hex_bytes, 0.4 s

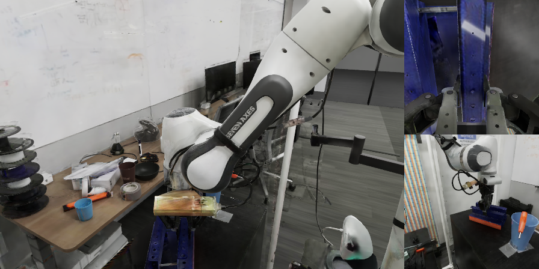R -50 511 548, 0 100 0, 100 0 3, 27. Camera 581, 0 37 93, 100 0 0

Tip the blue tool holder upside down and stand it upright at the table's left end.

7BA7BD4B382779F7F7FEF
